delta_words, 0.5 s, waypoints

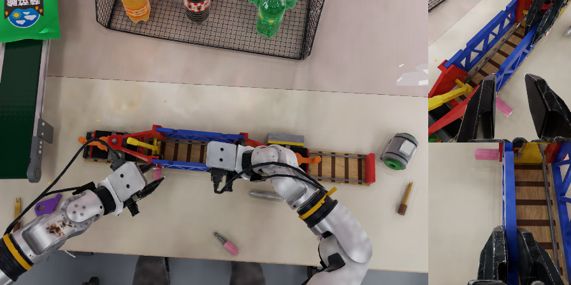R -8 790 159, -69 72 6, 9 0 100, 8. L -113 727 134, 68 53 51, 55 10 -83, 24. Camera 850, 0 97 26, 100 0 0

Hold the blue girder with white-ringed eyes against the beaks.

R right 0 tipaway 0 close 8 L right 7 down 16 away 26 tipnear 7 cw 28 tipleft 9 open 1
